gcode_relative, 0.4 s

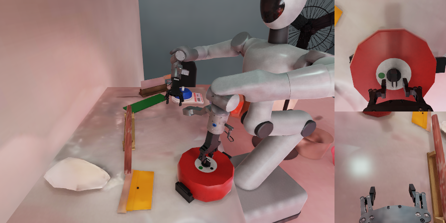R 446 -150 148, 28 62 -74, 95 -6 31, 69. L 459 265 131, 5 -11 -99, -93 -37 0, 34. Camera 762 745 646, -25 -82 -51, -95 30 -1

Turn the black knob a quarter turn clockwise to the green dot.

T1 G91 G1 X0.0 Y0.0 Z0.0 A0.0 B0.0 C0.0 S70.4
T2 G91 G1 X0.3 Y0.3 Z-12.9 A0.0 B0.0 C0.0 S34.0
